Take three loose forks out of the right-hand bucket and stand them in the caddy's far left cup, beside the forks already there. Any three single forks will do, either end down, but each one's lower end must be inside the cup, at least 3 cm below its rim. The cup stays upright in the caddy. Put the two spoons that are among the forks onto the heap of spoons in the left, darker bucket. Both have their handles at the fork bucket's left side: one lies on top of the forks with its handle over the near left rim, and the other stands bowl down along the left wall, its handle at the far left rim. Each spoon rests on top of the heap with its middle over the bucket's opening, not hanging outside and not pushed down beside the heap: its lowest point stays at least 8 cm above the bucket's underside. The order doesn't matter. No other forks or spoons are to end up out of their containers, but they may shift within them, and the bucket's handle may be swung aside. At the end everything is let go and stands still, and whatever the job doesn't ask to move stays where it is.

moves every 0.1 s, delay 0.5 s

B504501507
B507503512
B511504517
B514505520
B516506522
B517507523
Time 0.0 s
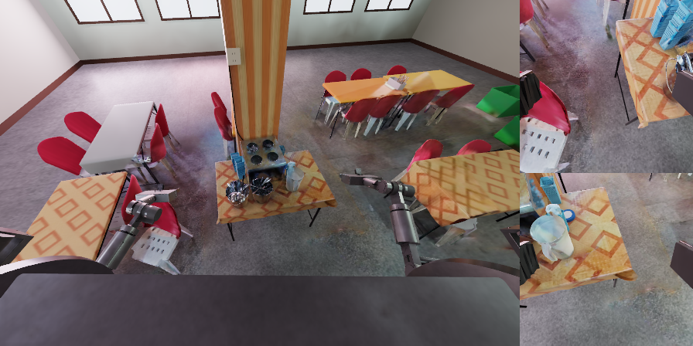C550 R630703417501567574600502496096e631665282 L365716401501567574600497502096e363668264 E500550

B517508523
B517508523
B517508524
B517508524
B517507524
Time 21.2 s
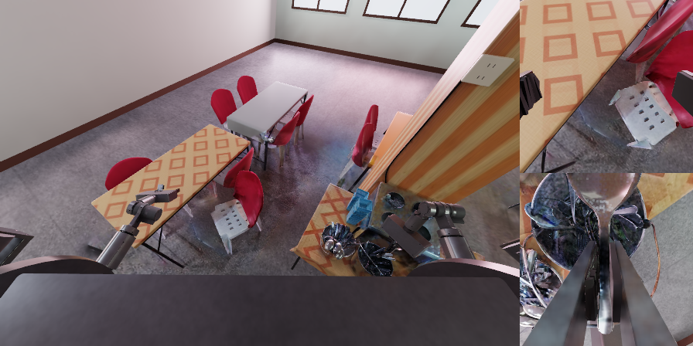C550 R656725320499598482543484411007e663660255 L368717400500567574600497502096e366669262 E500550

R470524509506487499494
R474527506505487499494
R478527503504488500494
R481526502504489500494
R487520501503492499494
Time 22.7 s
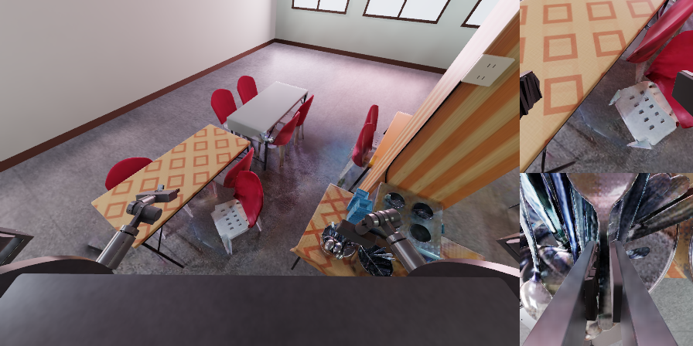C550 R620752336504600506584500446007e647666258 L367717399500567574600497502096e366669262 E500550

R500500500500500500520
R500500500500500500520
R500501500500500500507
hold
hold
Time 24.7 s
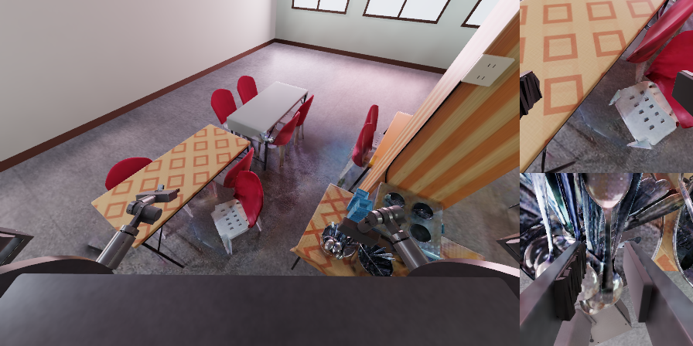C550 R619739335504600506584500446027e649666257 L367717399500567574600497502096e366669262 E500550

R556530490497506511500
R556526488500506512500
R558516482505507514500
R559505480510508515500
R560496475513509516500
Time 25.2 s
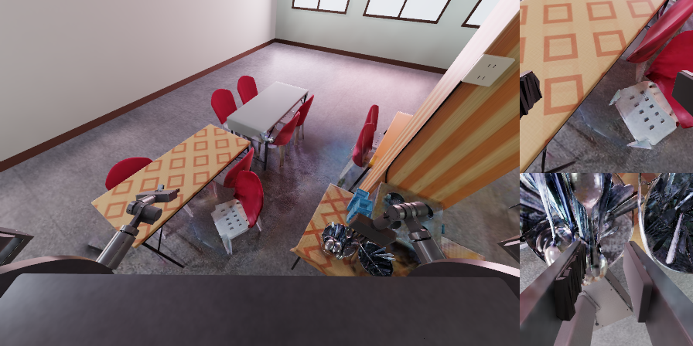C550 R631732331492600502581508441027e658662251 L367717399500567574600497502096e366669262 E500550

R559489472515509517500
R554492475516509517500
R549497479516510516500
R522514494510506510500
R498531507504503504500
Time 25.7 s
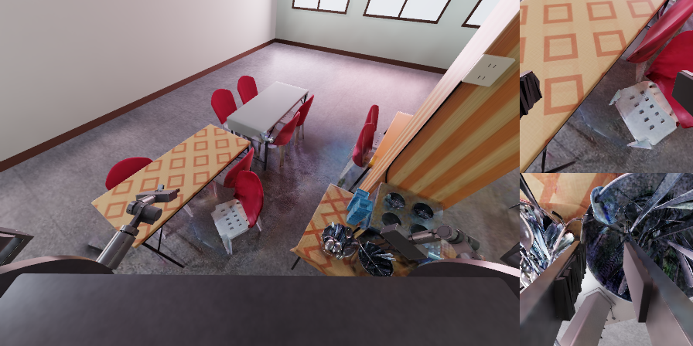C550 R662738323465592519566539436027e671653235 L367717399500567574600497502096e366669262 E500550

R491523510
R492514507
R496507504
R499502501
hold
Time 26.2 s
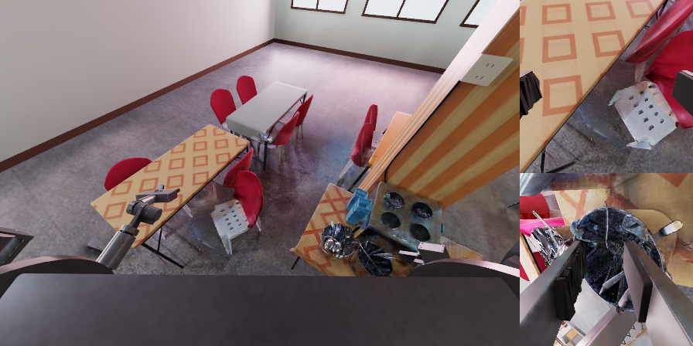C550 R678742317450575543547566441027e672649226 L367717399500567574600497502096e366669262 E500550

hold
hold
R497505503500501500495
R493510506500501500495
R489515510499501500490
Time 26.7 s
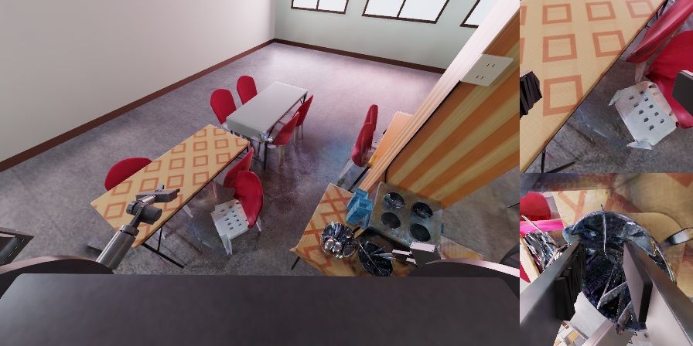C550 R676745318450575544547566441027e669653231 L367717399500567574600497502096e366669262 E500550

R487519512499501500490
R486519512
R486519513
R489514510
R491511508
R493509506
R494508505
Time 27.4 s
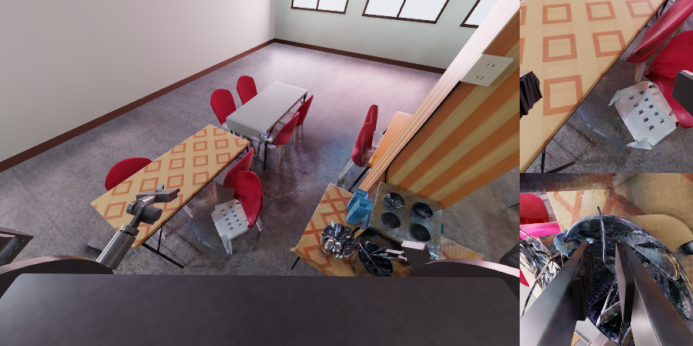C550 R671754323451575544546565440015e666656236 L367717399500567574600497502096e366669262 E500550

R497505503500501500495
R499501501500501500495
R500500500499500500495
R500500500499500500495
R500500500500500500495
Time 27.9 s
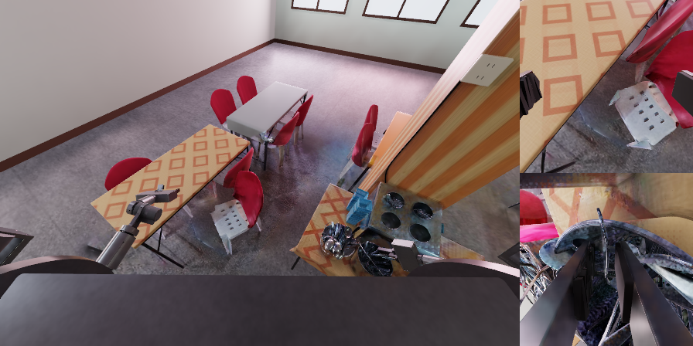C550 R667760327451575544546565440014e663658241 L368717399500567574600497502096e366669262 E500550

hold
hold
hold
hold
R502496499502504499505
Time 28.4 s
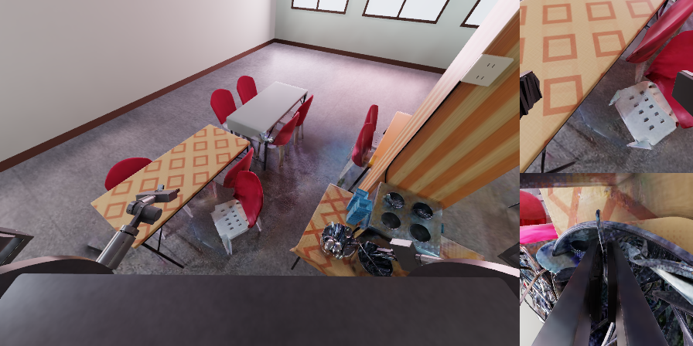C550 R666760328451575544546565439003e662659241 L367717399500567574600497502096e366669262 E500550

R503492498503507498500
R503490492504513498500
R505489488505518497500
R505487484503517498500
R505484485502515499500
R506477490501510501500
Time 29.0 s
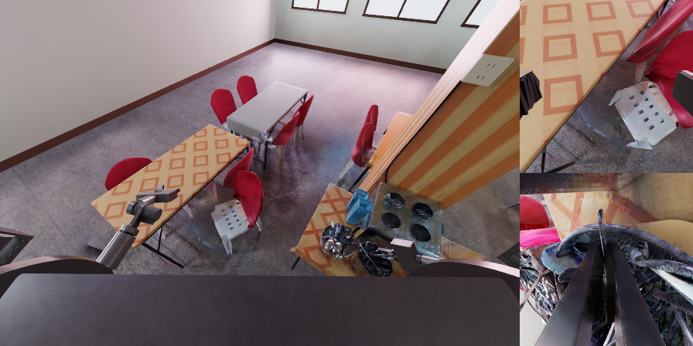C550 R667758327455575548543566438003e658658236 L367717399500567574600497502096e366669262 E500550

R506470494500506504500
R508466497500503504500
R508463498501501503500
R507472499501500502500
R505483500
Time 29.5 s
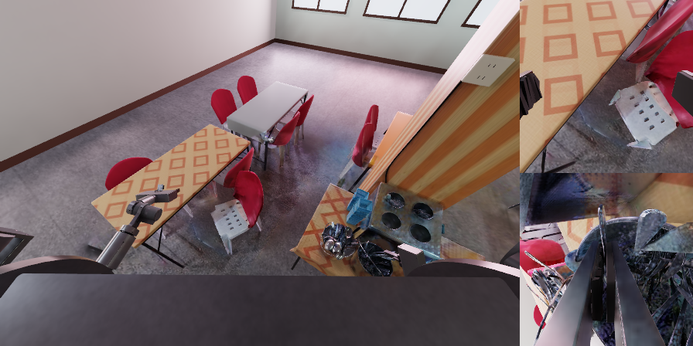C550 R671749322473573563525569432003e648656219 L368717400500567574600497502096e366669262 E500550

R503492501
R501498500
hold
hold
hold
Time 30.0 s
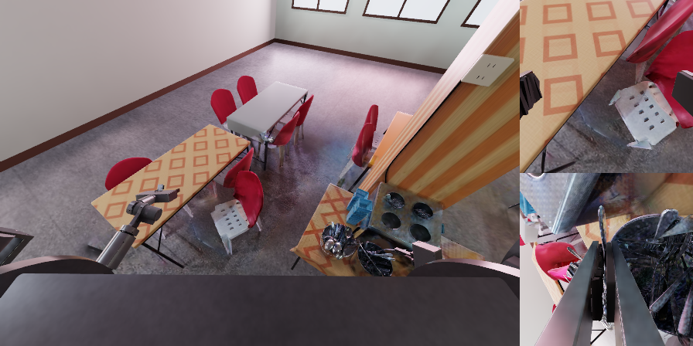C550 R674733321471571564519570431003e650652212 L367717399500567574600497502096e366669262 E500550

R502496504501499499500
R504492508502498497500
R509483517503497493500
R513475524505495490500
R516466532507493487500
R519460539509492484500
R521457541509491483500
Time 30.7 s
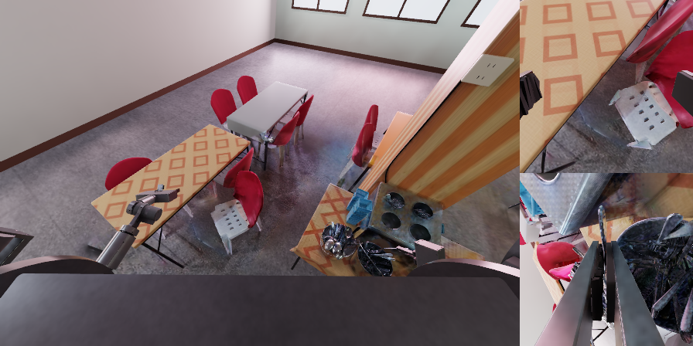C550 R675731323471570565521571433003e652651213 L367717399500567574600497502096e366669262 E500550

R522457542509492482500
R523457543508493481500
R522457542507493481500
R522457543507493480500
R523458544507494479500
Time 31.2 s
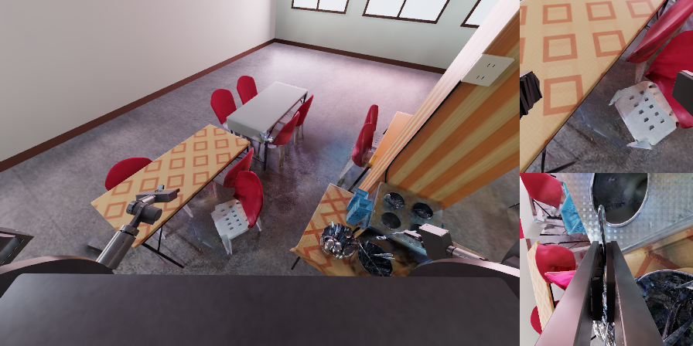C550 R684712341481568571548570447002e660651218 L367717399500567574600497502096e366669262 E500550

R523459544507496479500
R524459544506497478500
R522466542505497480500
R520472541505497481500
R515495533504497485500
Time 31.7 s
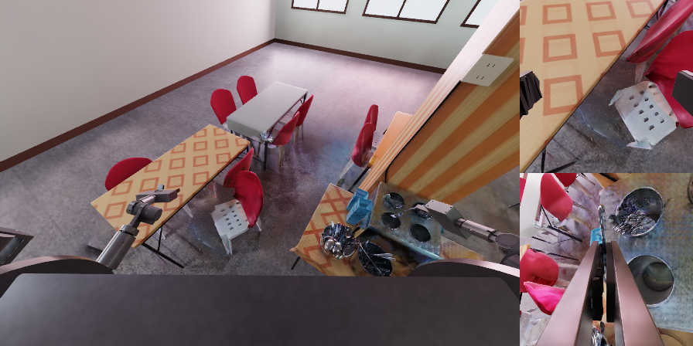C550 R697689364496562579577552463002e671650230 L367717399500567574600497502096e366669262 E500550

R509516525502498491500
R502527514500499496500
R499532507
R498529504
R498525504
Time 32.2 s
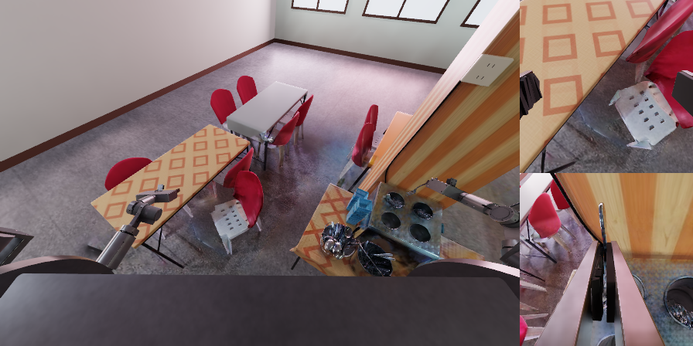C550 R709675386513552584593523471002e678650244 L367717399500567574600497503096e366669262 E500550

R499523503
R499523503
R498523504
R498523504
R499523504
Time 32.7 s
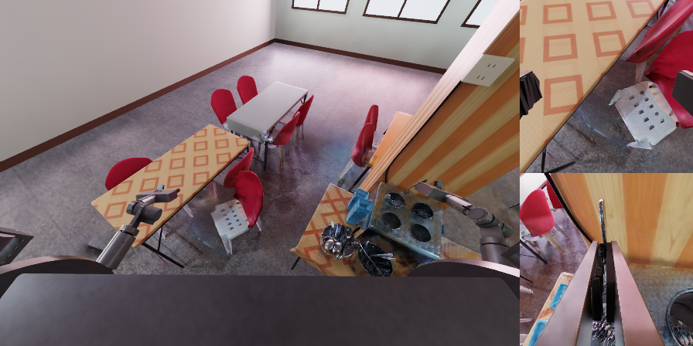C550 R709689390514551585594520472002e675653249 L367717399500567574600497502096e366669262 E500550

R499523504
R499522504
R499521504
R499520504
R498520504
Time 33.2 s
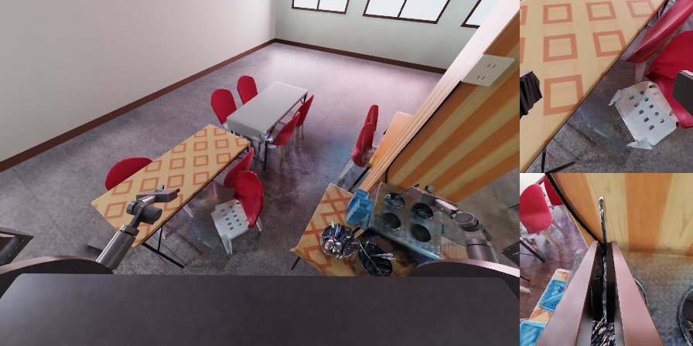C550 R709702392514551585594520472002e672655252 L367717399500567574600497502096e366669262 E500550

R498520505
R499521505
R499521505
R499520505
R499517504
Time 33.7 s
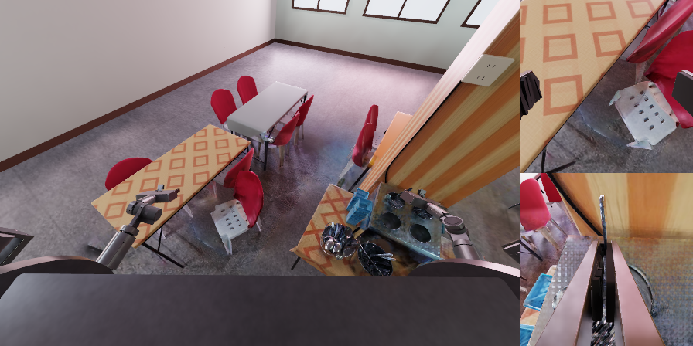C550 R709713394514551585594520472002e669657256 L368717399500567574600497502096e366669262 E500550

R499514503
R499507502
hold
hold
hold
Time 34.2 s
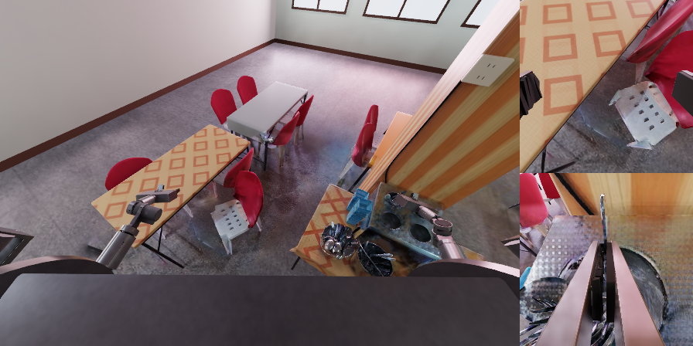C550 R709724396514552585594520472002e664660263 L368717399500567574600497502096e366669262 E500550

R500500500500500500520
R500500500500500500520
R500501500500500500506
hold
hold
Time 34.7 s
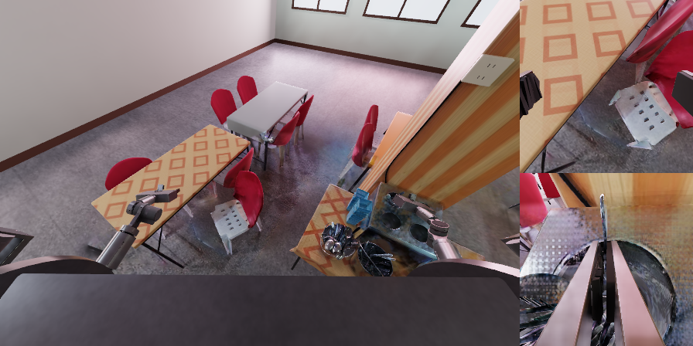C550 R708726397514552585594520472002e662660265 L368717399500567574600497502096e366669262 E500550

hold
hold
hold
hold
hold
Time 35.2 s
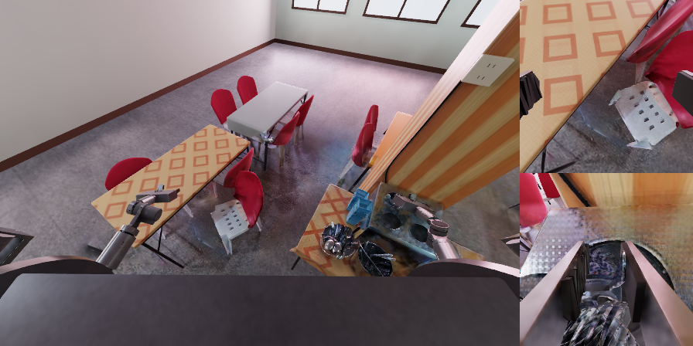C550 R708726397514551585594520472022e662660264 L368717399500567574600497502096e366669262 E500550

R499496495
R498491489
R497486481
R496480476
R494476472
R492471471
R485475468500490495500
R478481465499480491500
R475494469498473489500
